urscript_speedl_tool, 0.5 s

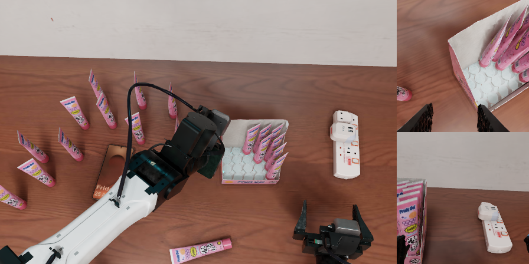R 270 682 157, 16 6 99, 98 -15 -15, 96. L 23 683 306, 38 73 57, 85 -3 -53, 33. Camera 878, 0 90 44, 100 0 0

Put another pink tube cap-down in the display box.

speedl(in_tool([0.000, 0.000, 0.000, 0.00, 0.00, 0.00]), a=5) # right
rq_move(0) # right
speedl(in_tool([-0.054, -0.067, -0.065, 0.28, 0.08, -0.35]), a=5) # left
rq_move(164) # left
